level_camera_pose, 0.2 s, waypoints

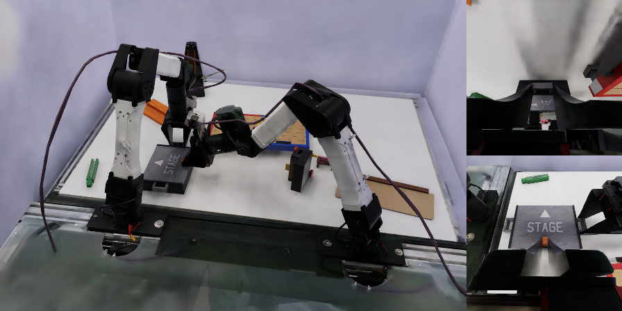R -137 805 959, -93 33 14, 15 0 99, 12. L -173 826 1073, 1 100 -1, 99 -2 -15, 42. Camera 863, 0 63 77, 100 0 0
R466701490407533514515500599012 L457706518501600499599498485042

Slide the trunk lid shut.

R466701490407534514515500599035 L456706518501600499599499484066
